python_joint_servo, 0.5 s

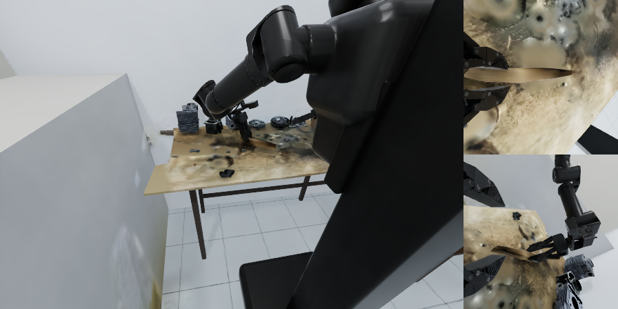R joints -17 -48 29 -109 -52 40 51, 359 -41 185, -3 94 -33, 84 -16 -53, 84. L joints -48 36 -53 -64 -12 -21 -88, 436 182 56, -26 -34 -90, -80 60 1, 30. Camera -447 413 555, 82 -12 -55, -15 -99 0
right.servo_j([-0.301, -0.830, 0.501, -1.904, -0.906, 0.702, 0.893])
right.gripper.move(0.084)
left.servo_j([-0.846, 0.630, -0.921, -1.119, -0.201, -0.361, -1.529])
left.gripper.move(0.030)

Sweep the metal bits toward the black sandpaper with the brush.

right.gripper.move(0.085)
left.servo_j([-0.876, 0.633, -0.995, -1.085, -0.170, -0.378, -1.480])
left.gripper.move(0.027)
